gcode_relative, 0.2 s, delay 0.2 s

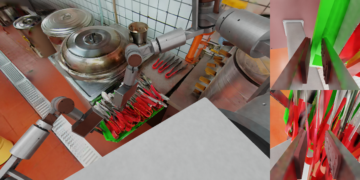R 373 -131 121, -12 34 -93, 47 -81 -35, 21. L 350 20 -3, -41 -38 -83, 18 -93 33, 12. Base. Head -30 56. Camera 53 -30 764, 50 -28 -82, -49 -87 0

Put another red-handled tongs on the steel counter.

T1 G91 G1 X-0.6 Y3.4 Z-9.1 A0.0 B0.0 C0.0 S14.3
T2 G91 G1 X0.0 Y0.0 Z0.0 A0.0 B0.0 C0.0 S0.0
